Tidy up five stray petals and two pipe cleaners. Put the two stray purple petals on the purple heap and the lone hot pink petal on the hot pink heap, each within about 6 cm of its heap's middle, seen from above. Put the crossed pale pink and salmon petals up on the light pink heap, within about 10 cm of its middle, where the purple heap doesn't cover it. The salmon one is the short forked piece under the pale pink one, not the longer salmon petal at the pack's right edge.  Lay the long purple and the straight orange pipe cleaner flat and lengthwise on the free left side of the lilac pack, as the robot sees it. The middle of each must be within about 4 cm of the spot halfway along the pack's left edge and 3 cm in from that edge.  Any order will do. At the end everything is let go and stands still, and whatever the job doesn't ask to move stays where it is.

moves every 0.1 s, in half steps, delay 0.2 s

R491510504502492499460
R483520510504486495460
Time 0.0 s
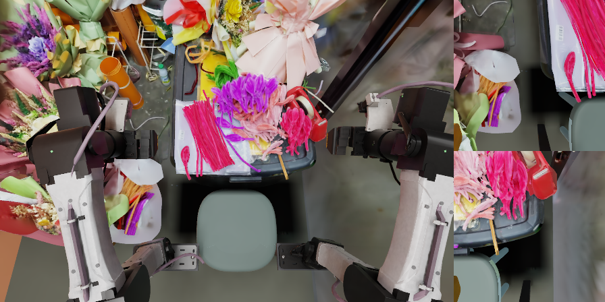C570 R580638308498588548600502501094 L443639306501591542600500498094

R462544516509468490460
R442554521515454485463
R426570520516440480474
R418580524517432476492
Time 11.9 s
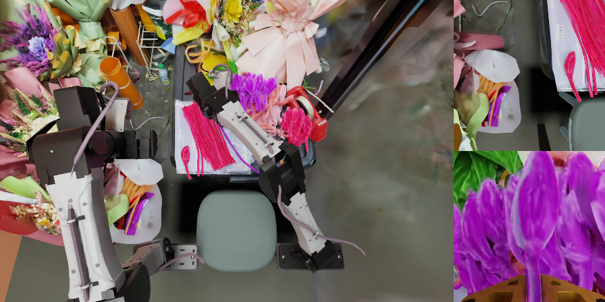C570 R508683368533567566593467486008 L443639306501591542600500498094

R509496498
R506496500
R506496500
R506496500
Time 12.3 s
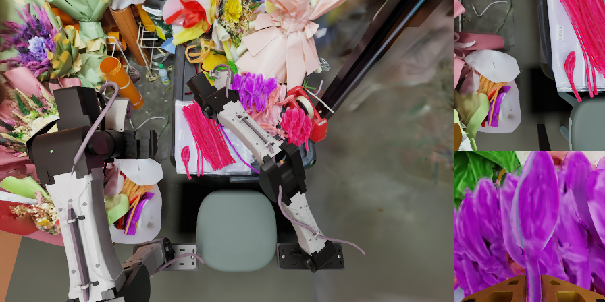C570 R508684368534567566593467486008 L443639306501591542600500498094

R504496499498500501514 L486500490
R502496499498500501507 L473500480
R495482495 L456500466
R473466486503496505500 L449498454500506500500
R462442479503494505500 L448494450504510499500
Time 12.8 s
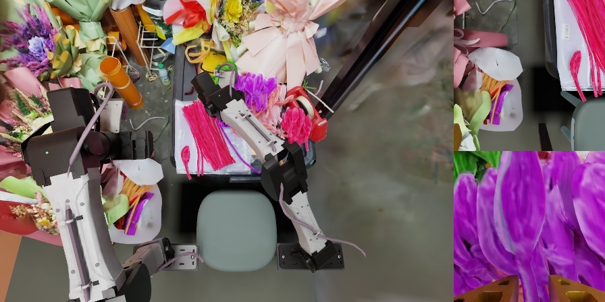C570 R513685368537569563592465485016 L439639305499591542600500501094

R459416482509496507500 L450492450506514500500
R440416479511494512500 L465492461506516500500
R429442465509490513500 L477494471506518500500
R413482433501484513508 L496492484506516500500
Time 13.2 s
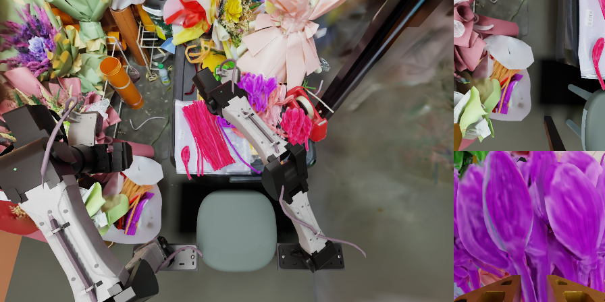C570 R514679365538570560592462486015 L427640297498592540600500505094

R404496408496482513508 L506492493506514500500
R392496384493478517505 L513492499506512500500
R383486373495478524500 L511492499506508500500
R384488369495478526500 L511492499505506497500
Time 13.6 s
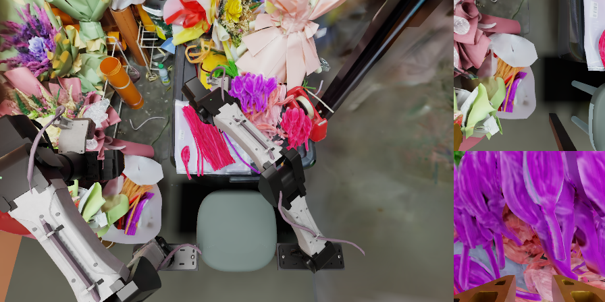C570 R506682355535574558592461494022 L424640294499591540600501501094

R386496369493478525500 L511492499505506497500
R389506371491478524500 L509492498504504499500
R389512371489478524500 L504492499
R390516369489480524500 L502496499
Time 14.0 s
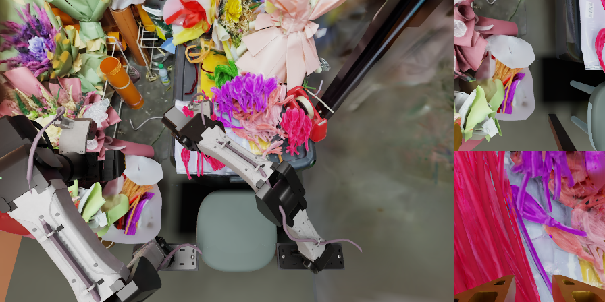C570 R492686335524580555594466508022 L425640294501591541600500499094

R392516369487480525500
R402514385489482524500
R412510400490484522500
R434508433494490519500
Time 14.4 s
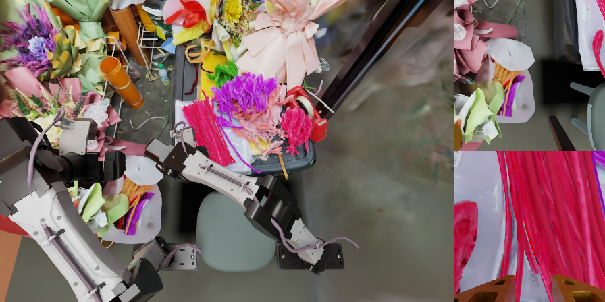C570 R478695315514586550594472522022 L425639294501590543600500498094

R448512456496492515500
R465506471499494512500
R471498477499496510500
R473492478500496508500
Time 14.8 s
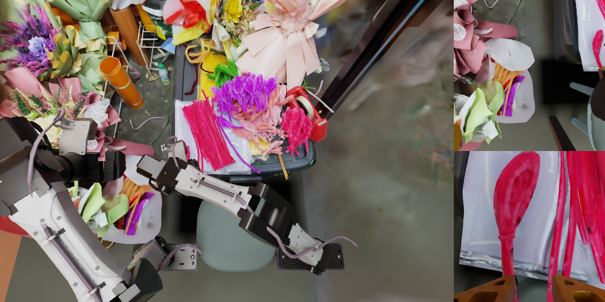C570 R471699307507588547594478527022 L425639294501590543600500498094

R472486482502496509500
R472486482502496507500
R472486482502496507500
R473486484502496507500
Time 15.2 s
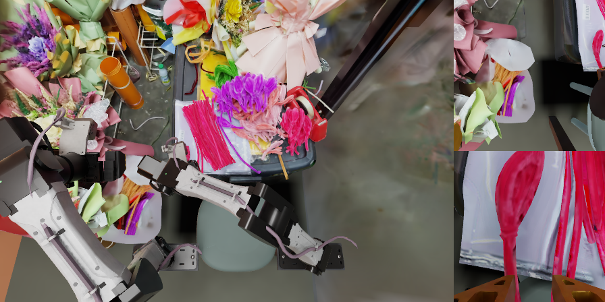C570 R471700307506589546594479527022 L425639294501590543600500498094

R479486492502498507500
R485486500502500507500
R489486503
R491488504
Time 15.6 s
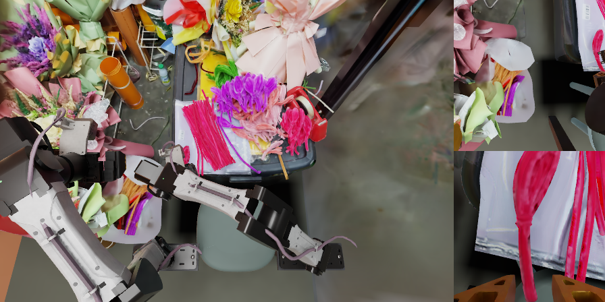C570 R469700304505589546594480529022 L425639294501590543600500498094

R493490502
R498494501
R498496499
hold
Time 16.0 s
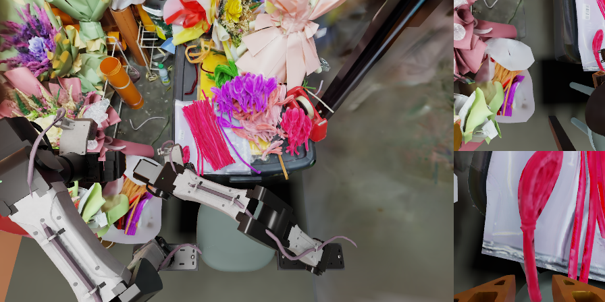C570 R468699304503588547594482528022 L425639294501590543600500498094

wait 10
R500502500500492500500
R501508498500484500500
R507516498499480498500
R521532493495478490500
R523548498494484486500
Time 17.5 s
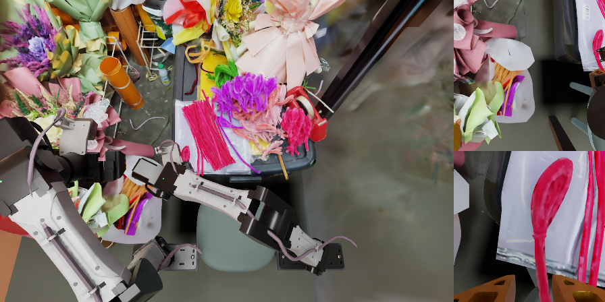C570 R465697305497587549594486530022 L425639294501590543600500498094

R524554503494490486500
R523556509495494488500
R526564512496496486500
R530566513494498486500
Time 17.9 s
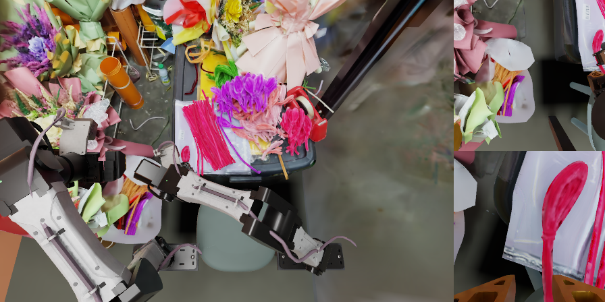C570 R464698305493587549592487537022 L425639294501590543600500498094

R532568511492498483500
R533568507492500483500
R534570506490500483500
R535570502491500481500
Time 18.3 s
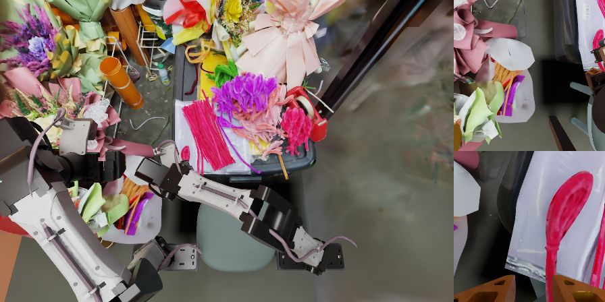C570 R463699307490586550592488538022 L425639294501590543600500498094

R535570502491500481500
R533570501491500481500
R533570501491500481500
R533570501491500481500
R531560501492500483500
R519538499495498490500
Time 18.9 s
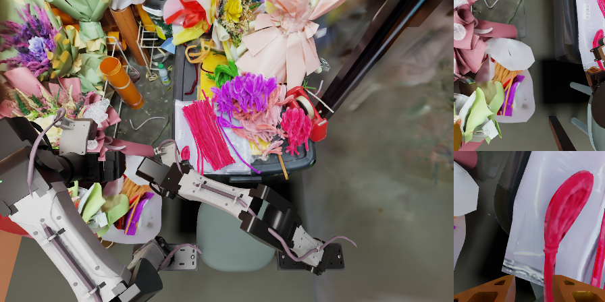C570 R464701307492587549591487538022 L425639294501590543600500498094

R506512500
hold
R502504499
R502502499500500500477
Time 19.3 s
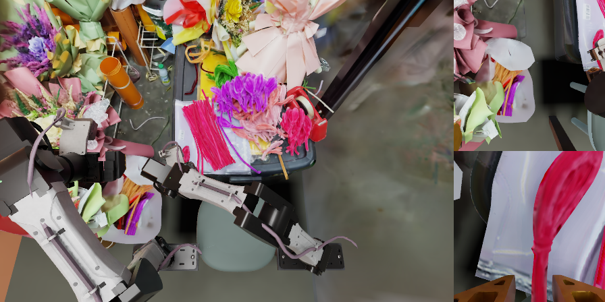C570 R467707307497588547590482539022 L425639294501590543600500498094

R502504499500500500477
R504502499500502500492
R502502499500502500492
R502502499500502500492
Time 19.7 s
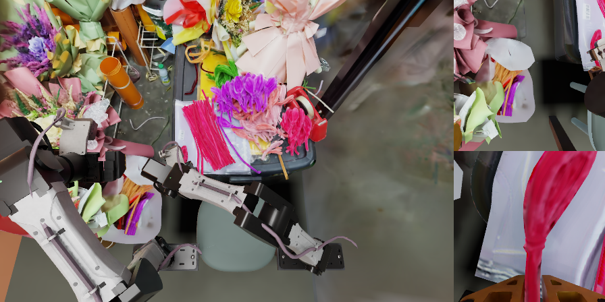C570 R467707307497588547590482539009 L425639294501590543600500498094

R502488499
R502472499
R501440498
R495406496
R494384507508502509492
R493368519515502519492
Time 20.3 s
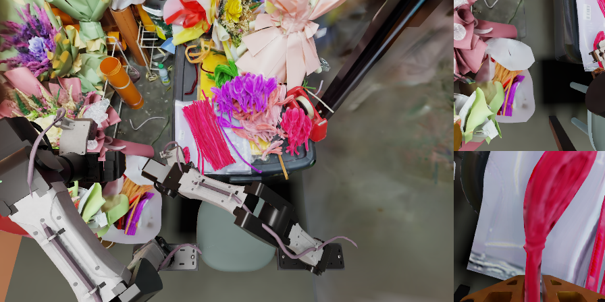C570 R470706306502590544589478540009 L425639294501590543600500498094

R535366529520502518492
R573362542522502517492
R614378551526502512492
R633398557527502508492
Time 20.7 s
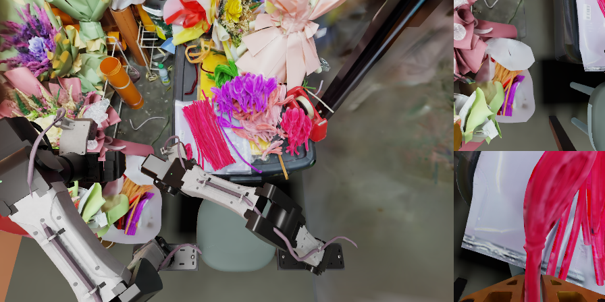C570 R474696307501589545590479539009 L425639294501590543600500498094

R643418553527500501492
R645428552525498499492
R645434552525496499492
R646440550523496498492
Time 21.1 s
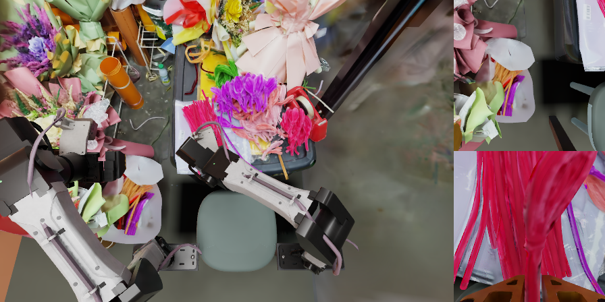C570 R497685315499584554592480533009 L425639294501590543600500498094

R644448548521494498492
R641456545521492498492
R638466542520490497492
R636472541520488497492
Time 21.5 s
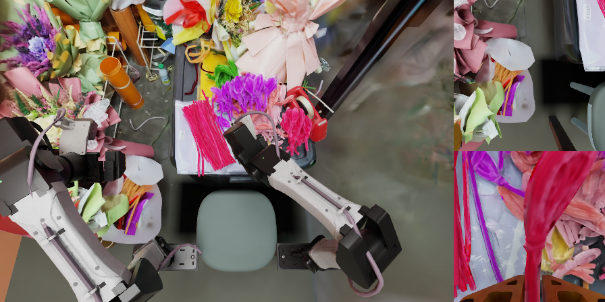C570 R523680325502578563593476527009 L425639294501590543600500498094

R632480542518488497492
R628486541518486497492
R614498539517484499492
R604508536517484499492
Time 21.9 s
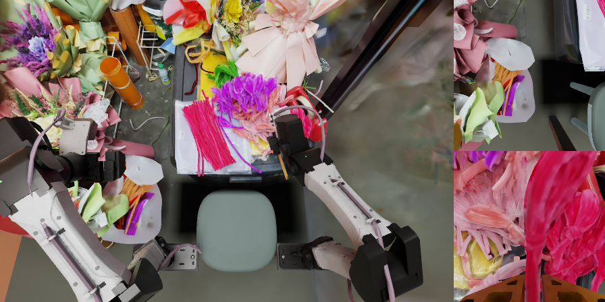C570 R551680334505571570594473521009 L425639294501590543600500498094

R569520526515482500492
R542536520511482499492
R510550509504484501492
R495550505499486502492
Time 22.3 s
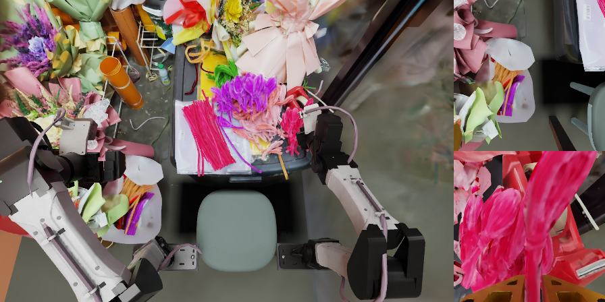C570 R571683340506564577594470518009 L425639294501590543600500498094

R488524505501490502492
R490502505504494501492
R493488509504496501492
R493484509504496501492
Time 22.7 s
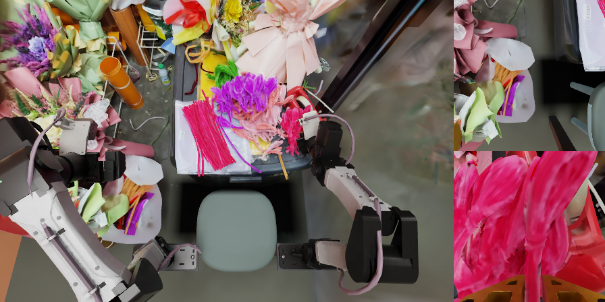C570 R572693339502565576593470523009 L425639294501590543600500498094

R493484509
R493484509504496501492
R495484509
R495484509
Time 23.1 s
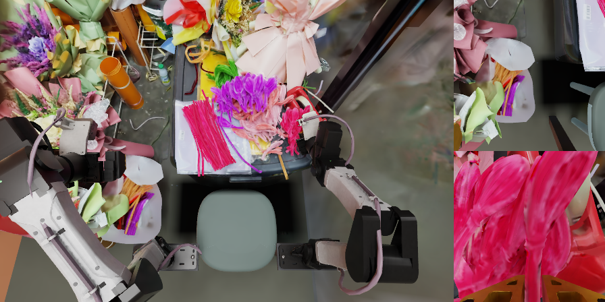C570 R572693339502565576593470523009 L425639294501590543600500498094

R497484510
R499484510
R499484510
R500486508
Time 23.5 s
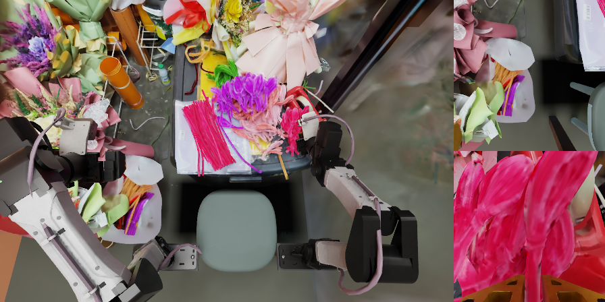C570 R571693339500565576592471524009 L425639294501590543600500498094

R499490504
R499494502
hold
R499496502
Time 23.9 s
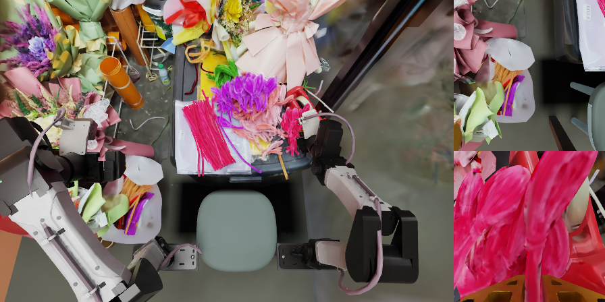C570 R571691340500564577592470524009 L425639294501590543600500498094

hold
hold
R500498500502500501514
R500498500502500501510
R500498500502500501507
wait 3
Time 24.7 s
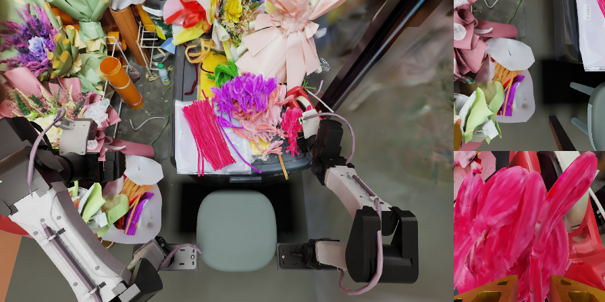C570 R571691341500564577592470524019 L425639294501590543600500498094

hold
R499488487
R500478479
R499460475
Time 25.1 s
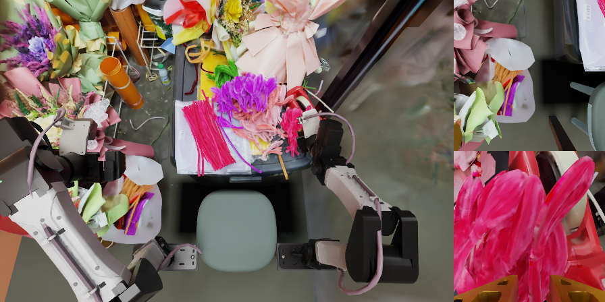C570 R571690341500563578592470524019 L425639294501590543600500498094

R498450477
R483460480490512505500
R468464489487522511500
R443490482477538516500
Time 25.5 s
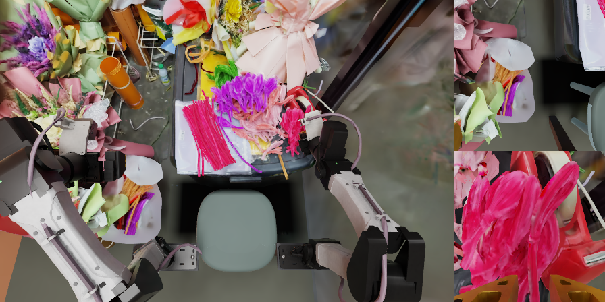C570 R571685336500565576593471525019 L425639294501590543600500498094

R431510474469554522500
R425526470464566525510
R429540473462574524510
R429552471460578524506
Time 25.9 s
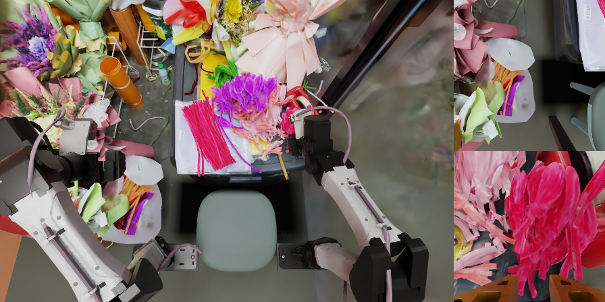C570 R559683330502577564597482518020 L425639294501590543600500498094

R426552475462580524500
R426556477464580525500
R427560477464576523500
R444562484472562519500
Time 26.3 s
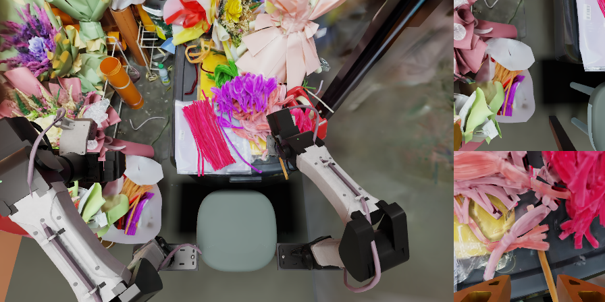C570 R545690324509592539599494490028 L425639294501590543600500498094

R461562491479548515500
R481544493487532509500
R490528493491518504500
R493516496494510500500
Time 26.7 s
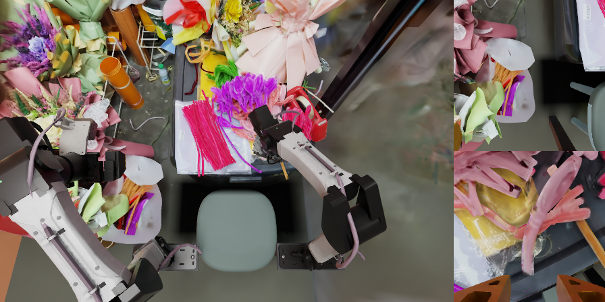C570 R537697322509597523593500463028 L425639294501590543600500498094

R497516497495506496500
R499516498495504496500
R499518496495502495500
R499516496495500495500
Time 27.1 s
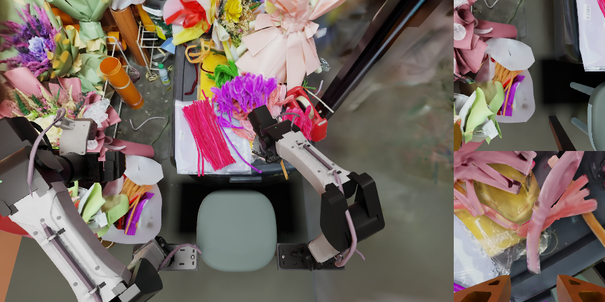C570 R536698322507597522591503458028 L425639294501590543600500498094

R501508496
R504502501
R503500503
R503500503
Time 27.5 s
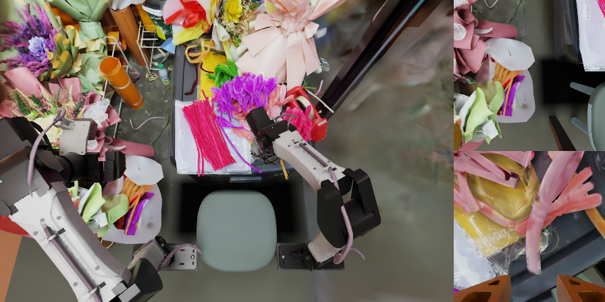C570 R535700321508598519591500458028 L425639294501590543600500498094

hold
hold
hold
hold
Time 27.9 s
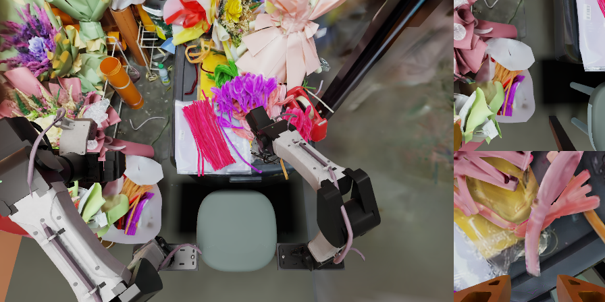C570 R536700321509598519590500457028 L425639294501590543600500498094

hold
R500516500
R498530501
R501544504500502500500
R505556495
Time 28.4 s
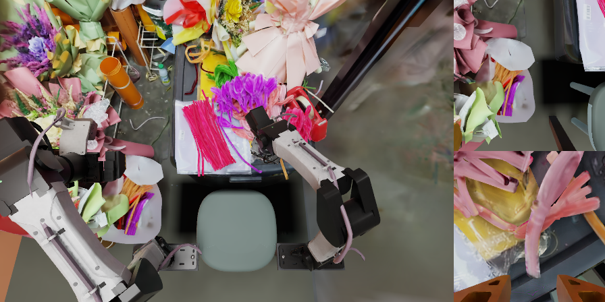C570 R536701322509597520590500457028 L425639294501590543600500498094

R512556489492502498500
R515552485492502498500
R515538485494500498500
R513530485494500498500
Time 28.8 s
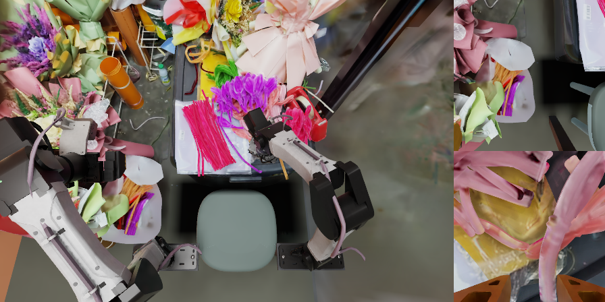C570 R534707324509597522590501457028 L425639294501590543600500498094

R513522485494500498500
R513520485494500498500
R513518485
R513516485
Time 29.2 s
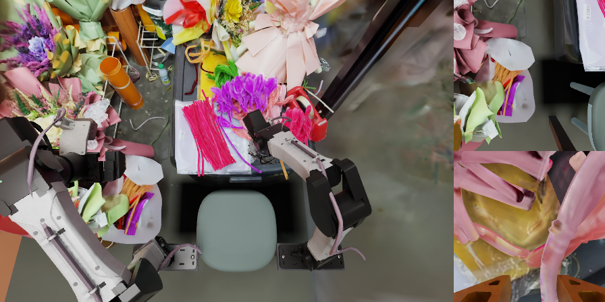C570 R534709324509597522590501457028 L425639294501590543600500498094

R513516485
R513516485
R510514488
R508508494
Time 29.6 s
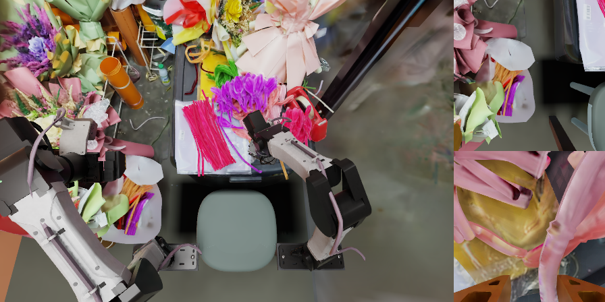C570 R535710324509597521590501457028 L425639294501590543600500498094

R505504497
hold
hold
hold
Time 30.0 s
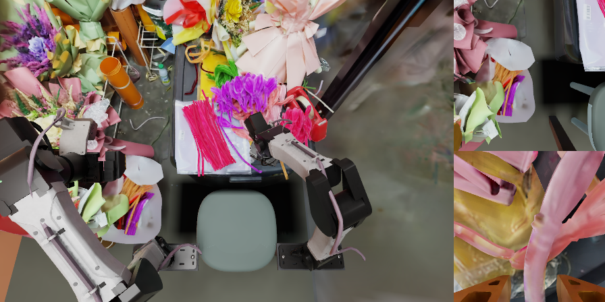C570 R536711323510598519590499457028 L425639294501590543600500498094

hold
R498500499499500502471
R498500499499500502471
R498500499500500500489
R498500499500500500489
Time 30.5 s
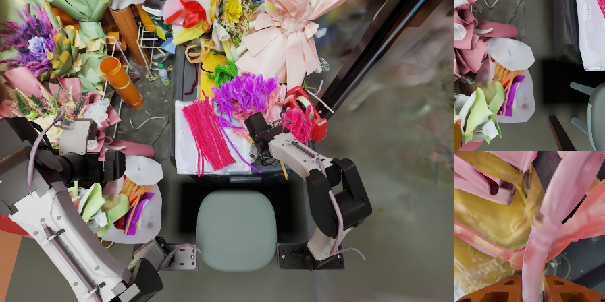C570 R536711322510598519590500457011 L425639294501590543600500498094

R500500500500500500489
R498482499
R498466499
R491446489
R482428482
R474402488517494505490
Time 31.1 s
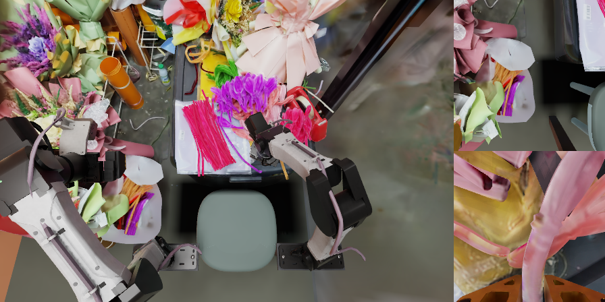C570 R537711321511598517590497457011 L425639294501590543600500498094

R465382500529486506490
R475360528542472506490
R490350551548462501490
R506346589553450496490
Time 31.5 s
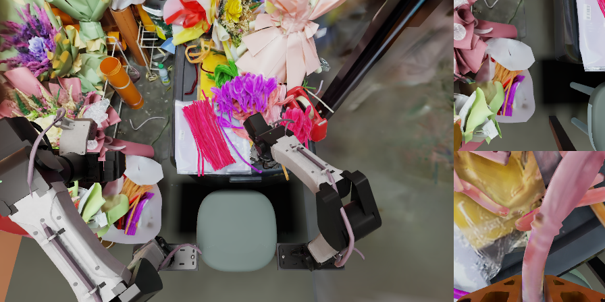C570 R535701317509598520592499461011 L425639294501590543600500498094

R511344620560442494490
R525370636560442492490
R531394632555442489490
R523438609545444488490
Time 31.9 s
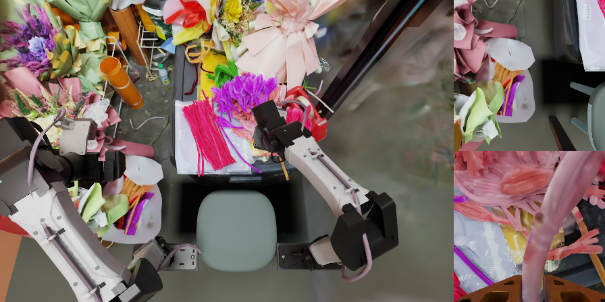C570 R535683331500589545598508484011 L425639294501590543600500498094

R512472595538448490490
R500524565532450490490
R498574535524452490490
R495592503509464490490
